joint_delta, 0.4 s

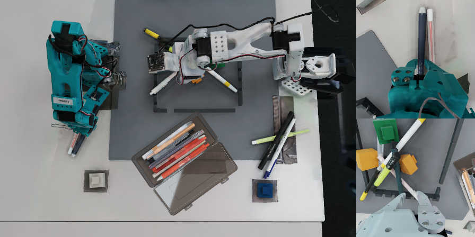R joints -4 10 -6 71 94, -40 24 81, -3 27 -96, -99 -15 -1, 16. L joints 100 -11 47 55 72, -151 231 16, 2 2 -100, 39 92 3, 11. Camera -255 -14 863, 15 5 -99, 6 -100 -4

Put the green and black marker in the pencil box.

R565540431576438504 L501427434621500489
